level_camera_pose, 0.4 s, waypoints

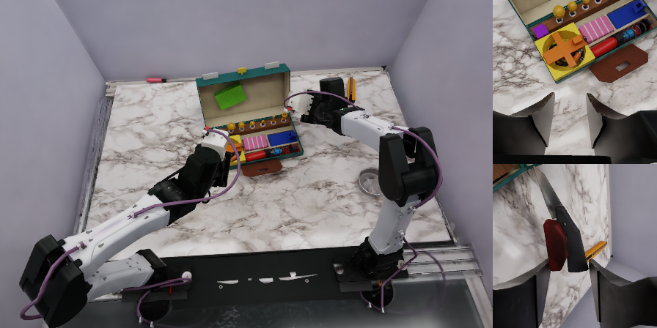R 245 788 650, -15 66 73, 19 -71 68, 51. L -91 741 402, 25 51 82, 96 0 -29, 42. Camera 890, -1 88 48, 100 2 0
R561697412485566573519429568051 L477685350525551582596500471042

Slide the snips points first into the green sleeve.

R546686418487538591514409540010
